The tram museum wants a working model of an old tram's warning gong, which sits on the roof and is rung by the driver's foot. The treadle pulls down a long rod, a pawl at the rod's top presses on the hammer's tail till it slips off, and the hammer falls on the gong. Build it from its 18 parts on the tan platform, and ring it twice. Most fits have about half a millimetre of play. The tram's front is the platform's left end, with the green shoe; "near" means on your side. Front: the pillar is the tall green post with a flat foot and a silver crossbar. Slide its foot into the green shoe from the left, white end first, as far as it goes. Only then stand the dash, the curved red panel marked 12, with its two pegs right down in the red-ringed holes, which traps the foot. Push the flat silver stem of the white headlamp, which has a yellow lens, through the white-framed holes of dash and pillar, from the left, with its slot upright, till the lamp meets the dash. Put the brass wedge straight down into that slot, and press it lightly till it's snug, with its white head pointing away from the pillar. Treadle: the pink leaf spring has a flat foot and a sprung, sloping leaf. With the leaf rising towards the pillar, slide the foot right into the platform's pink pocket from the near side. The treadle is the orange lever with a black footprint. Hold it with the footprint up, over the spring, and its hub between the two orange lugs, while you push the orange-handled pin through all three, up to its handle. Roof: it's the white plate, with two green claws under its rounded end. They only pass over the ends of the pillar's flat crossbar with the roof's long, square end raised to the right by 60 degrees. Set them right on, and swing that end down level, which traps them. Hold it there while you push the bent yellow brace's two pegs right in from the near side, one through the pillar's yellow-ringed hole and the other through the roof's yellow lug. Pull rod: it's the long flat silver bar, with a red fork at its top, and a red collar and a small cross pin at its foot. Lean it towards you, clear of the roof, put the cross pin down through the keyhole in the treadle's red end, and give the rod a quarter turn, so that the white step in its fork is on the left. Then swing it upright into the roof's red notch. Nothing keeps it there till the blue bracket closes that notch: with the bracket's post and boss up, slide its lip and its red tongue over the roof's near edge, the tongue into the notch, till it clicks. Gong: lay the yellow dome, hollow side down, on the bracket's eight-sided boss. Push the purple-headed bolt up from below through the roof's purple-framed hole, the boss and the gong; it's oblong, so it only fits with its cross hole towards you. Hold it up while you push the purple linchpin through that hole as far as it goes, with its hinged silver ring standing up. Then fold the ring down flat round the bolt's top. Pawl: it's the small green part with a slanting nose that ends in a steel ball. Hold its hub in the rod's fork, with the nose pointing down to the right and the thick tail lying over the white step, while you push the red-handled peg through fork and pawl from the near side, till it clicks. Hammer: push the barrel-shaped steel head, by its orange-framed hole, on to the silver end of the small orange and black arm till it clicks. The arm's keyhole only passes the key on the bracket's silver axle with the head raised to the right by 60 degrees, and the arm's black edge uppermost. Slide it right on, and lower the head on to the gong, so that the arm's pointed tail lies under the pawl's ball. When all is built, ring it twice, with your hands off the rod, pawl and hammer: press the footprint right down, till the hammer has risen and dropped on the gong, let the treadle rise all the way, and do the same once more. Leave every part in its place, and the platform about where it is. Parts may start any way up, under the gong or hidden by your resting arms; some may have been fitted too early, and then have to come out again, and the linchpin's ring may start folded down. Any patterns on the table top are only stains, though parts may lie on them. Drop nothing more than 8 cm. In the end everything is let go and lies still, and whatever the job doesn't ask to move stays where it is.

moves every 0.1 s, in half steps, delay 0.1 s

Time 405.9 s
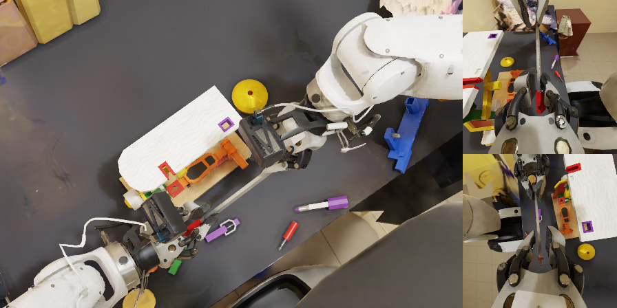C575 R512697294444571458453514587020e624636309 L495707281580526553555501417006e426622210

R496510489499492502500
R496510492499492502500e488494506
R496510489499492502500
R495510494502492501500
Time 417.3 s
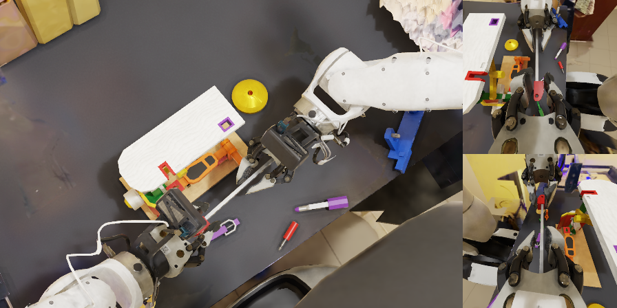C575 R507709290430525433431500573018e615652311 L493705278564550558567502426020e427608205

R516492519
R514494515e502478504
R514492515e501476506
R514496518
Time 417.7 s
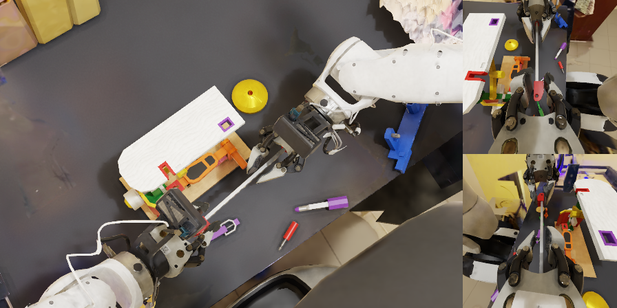C575 R510707293429525434431500573018e617649310 L493705278564550558567502426020e427608205

R512496514
R512498511
R512496511
R512496511e499478504
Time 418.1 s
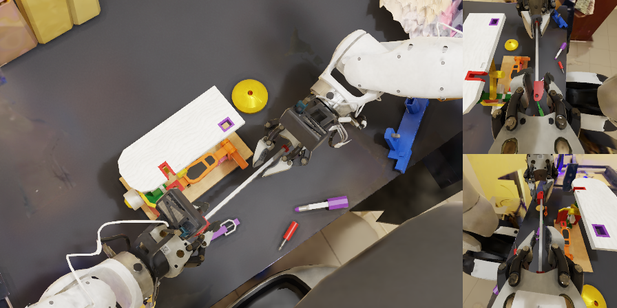C575 R512706295430525434431500573018e618647311 L493705278564550558567502426020e427608205

R510496510e495476506
R505498506
hold
hold
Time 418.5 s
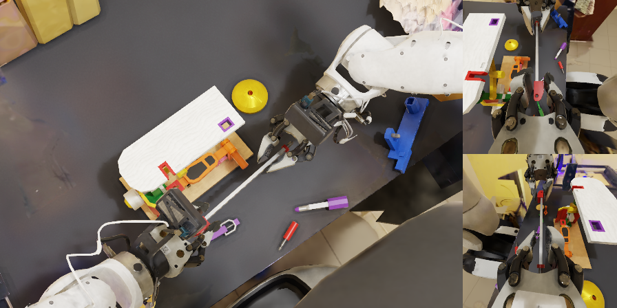C575 R514706297429525434432500573018e619644311 L493705278564550558567502426020e427608205

hold
R506494515500514493500
R514488528500528483500
R522482534500534480500
R520478533499532482500
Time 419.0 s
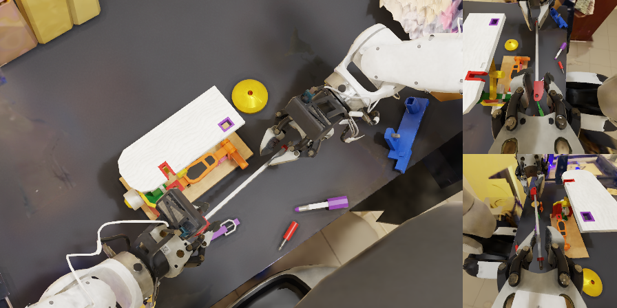C575 R516705301422533446445507583018e625642307 L493705278564550558567502426020e427608205

R519480532499532482500
R519480532500532483500
R519482532500532483500
R519484532499532482500e540486467
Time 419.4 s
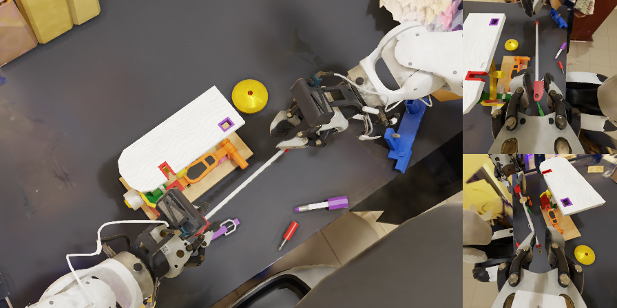C575 R519702309417544465468513594018e635638301 L493705278564550558567502426020e427608205

R519488532499532482500
R519488532499532482500
R519490532499532482500
R517492530500532483500
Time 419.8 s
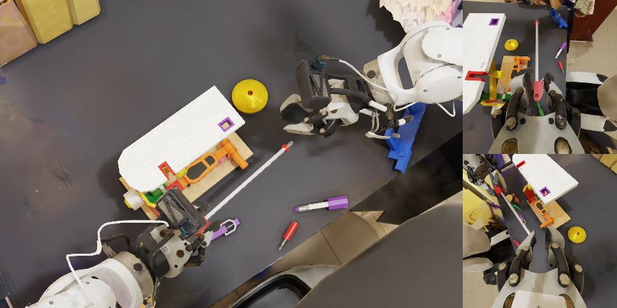C575 R523701315418555483491517598018e641637296 L493705278564550558567502426020e427608205

R517496530500532483500
R518498529499532482500
R517500530499532482500
R516502529500530483500
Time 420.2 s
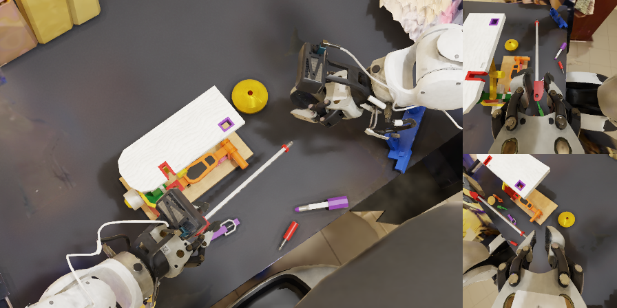C575 R527702323426567504521517596018e644638293 L493705278564550558567502426020e427608205

R516506529500530480500
R516508529500532480500
R514510528499530482500
R515514526499530482500
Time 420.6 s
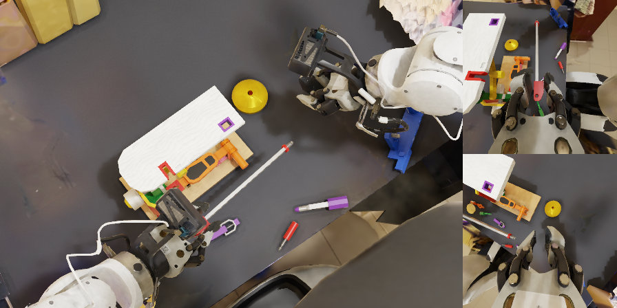C575 R531704330438576519543513589018e643637294 L493705278564550558567502426020e427608205

R515514526500528483500
R512512521499522484500
R508510516498518489500
R503506510499510494500
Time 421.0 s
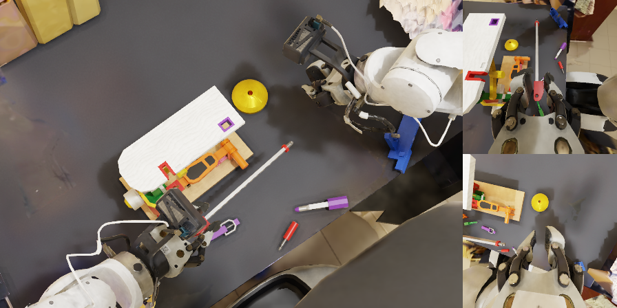C575 R534707336453583530562507578018e638634299 L493705278564550558567502426020e427608205

R505506506499508494500
R508508509500510493500
R506508509500510493500
R506508509498510493500
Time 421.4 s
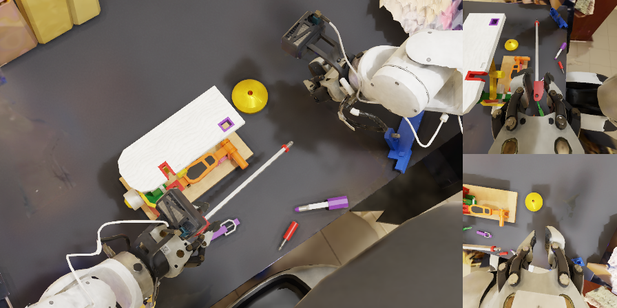C575 R535708338459585533568504574018e636633301 L493705278564550558567502426020e427608205

R506508509498510493500
R506506509499510494500
R503504502500506497500
hold
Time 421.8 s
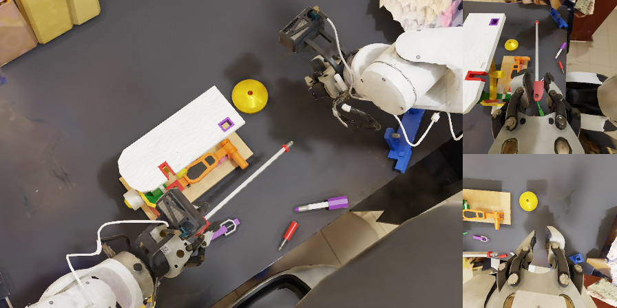C575 R536709340464587535572502569018e633633303 L493705278564550558567502426020e428607205

hold
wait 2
L498484503492498511490
L492468507482498524490
L496452512482500531490
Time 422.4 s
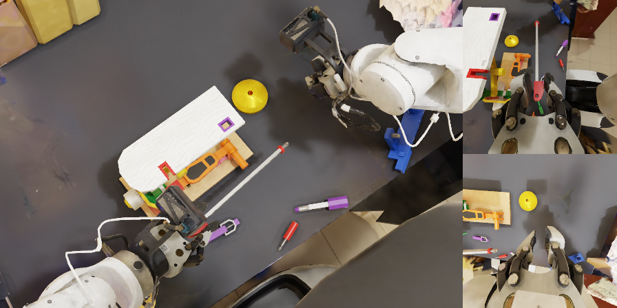C575 R536709340464587535572502569018e633633303 L492704278558560555568501427020e430602204

L496450515482502531490
L498452513482502531490
L496454515482500531490
L498458513482500531490
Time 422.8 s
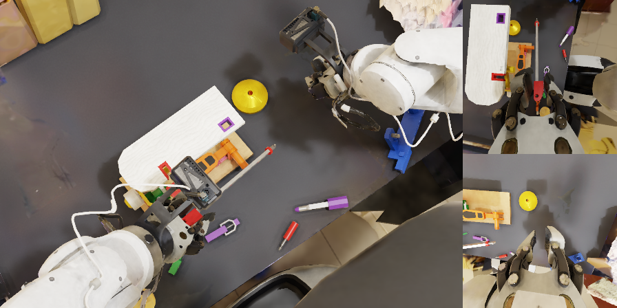C575 R536709340464587535572502569018e633633303 L490695280543579545568504427020e440587205

L495462516482500534490
L495464516480500533490
L495466516482502531490
L492470517482500531490
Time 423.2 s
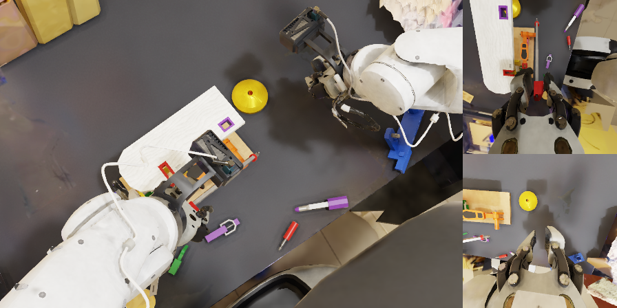C575 R536709340464587535572502569018e633633303 L489689282523592531568508427020e453577208

L494472515482500531490
L495476516482500531490
L494478518482500531490
L495482516479500532490
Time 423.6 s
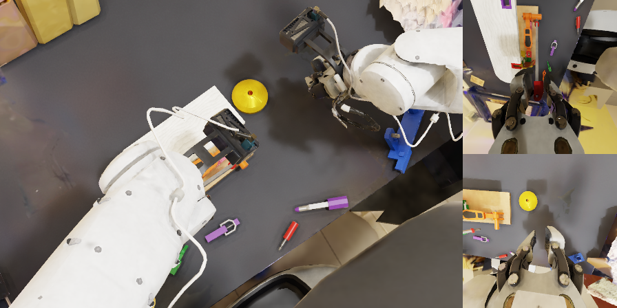C575 R536709340464587535572502569018e633633303 L486685284501599517566512426020e466574214

L495486516479498532490
L495490516482498531490
L495492514480500530490
L496496515480500530490e537536550
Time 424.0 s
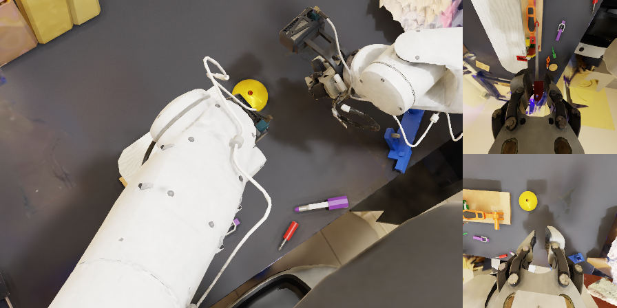C575 R536709340464587535572502569018e633633303 L484683286479598501564515425020e478577223

L496498515480498530490e530546553
L500500513478498529490
L499500514478498529490
L500502510488500516490
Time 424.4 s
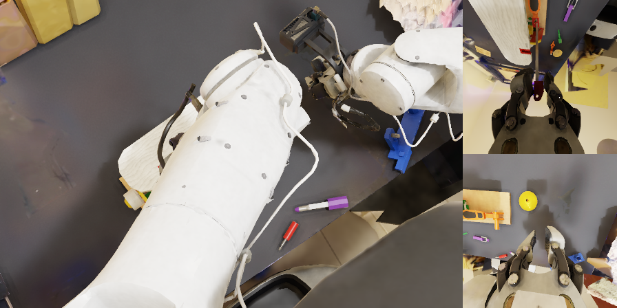C575 R536709340464587535572502569018e633633303 L483682288458589486562517423020e485584231

L501504506
hold
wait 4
L500506500
L500512500
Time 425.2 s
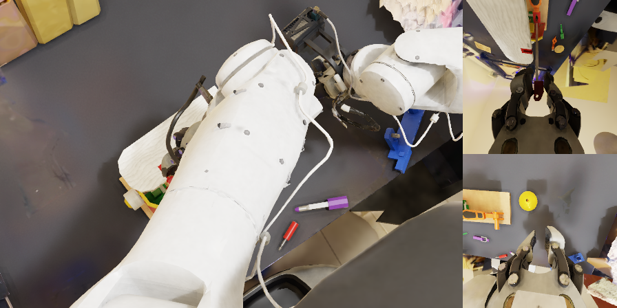C575 R536709340464587535572502569018e633633303 L483683289456589485562517423020e488587234

L500516500
L500514500502500501490
L500508500e488508506
L501504498e486508505
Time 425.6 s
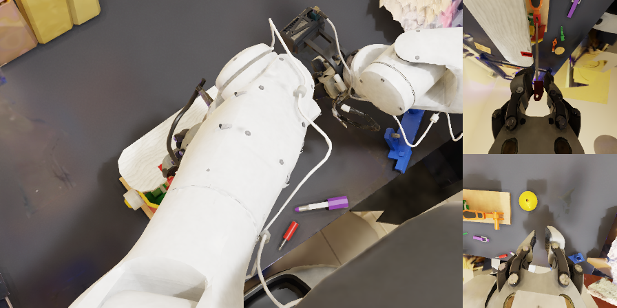C575 R536709340464587535572502569018e633633303 L482685289455588486561519423020e488588235

L504502498
hold
hold
hold
L500500500
L498502499
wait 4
L499506502
L499510502498498499490
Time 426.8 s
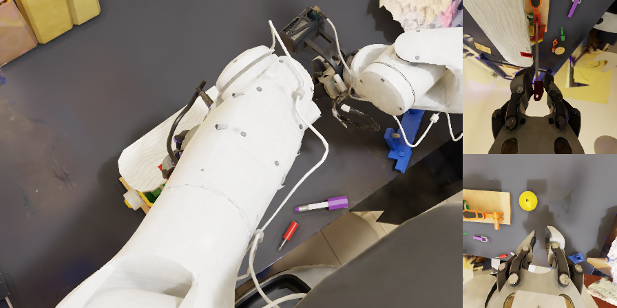C575 R536709340464587535572502569018e633633303 L483686289456589485562518423020e486589236

L497512500
L497512500
L499514502
L499514502e485512506
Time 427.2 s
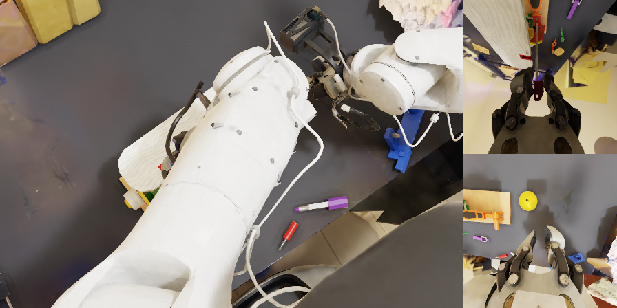C575 R536709340464587535572502569018e633633303 L482688289457589484562517424020e485590236

L498512503e482514507
L502512501
L502508501
hold
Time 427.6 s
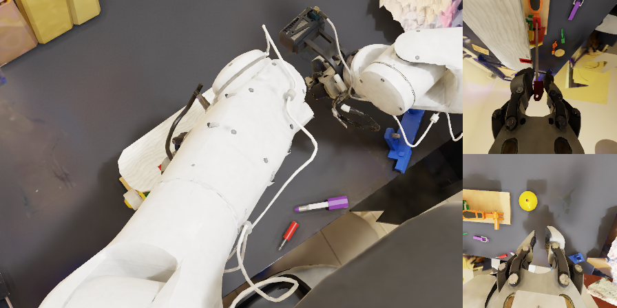C575 R536709340464587535572502569018e633633303 L482690289457589484562517424020e484592238

L500500500
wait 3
L501500498499516502490
L500500497496532505490
L502500494495538506490
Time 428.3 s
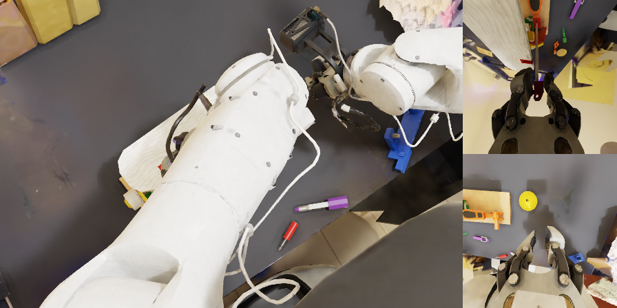C575 R536709340464587535572502569018e633633303 L481690290455588487556517419020e484591237

L502500494495538506490
L502500494494538505490e484490491
L500500493495538504490e474492491
L502502491495538504490
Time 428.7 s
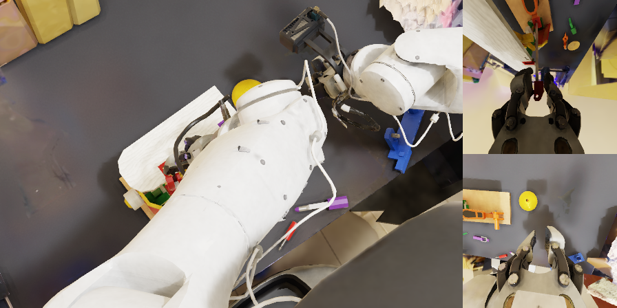C575 R536709340464587535572502569018e633633303 L481690289448586500527516405020e483588235

L503502492495538504490
L503502492494538505490
L500500493494538505490e466498492
L500500493495538504490e458502493
